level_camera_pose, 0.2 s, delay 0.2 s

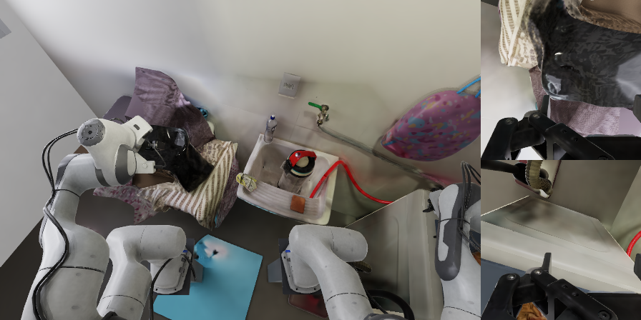R 707 773 200, 3 100 0, 2 0 100, 88. L -342 725 482, 2 89 46, -100 2 0, 87. Camera 1106, 2 86 51, 100 -3 0
R677693300503600500502500600088 L414681371502589546400502500087

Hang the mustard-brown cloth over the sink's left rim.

R694695294504600499499501600087
